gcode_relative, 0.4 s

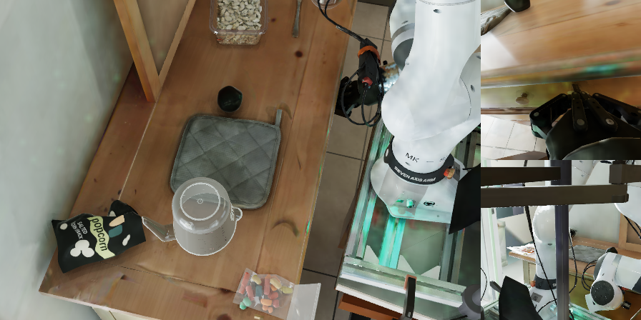R 233 -162 -103, 81 23 -53, 13 -97 -23, 0. Camera 172 698 1122, 14 -47 -87, -96 -29 0

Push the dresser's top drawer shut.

G91 G1 X-40.6 Y-15.4 Z18.4 A2.4 B2.7 C2.1 S0.0
